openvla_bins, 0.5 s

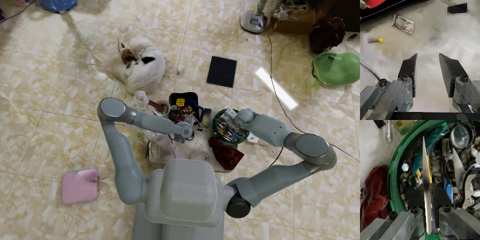R 288 53 1253, -14 21 97, 68 -69 25, 8. L 51 83 1247, 12 10 99, 93 34 -15, 26. Camera 1311, 1 -32 -95

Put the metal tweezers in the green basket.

139 139 173 131 120 109 0 165 169 115 120 133 132 64
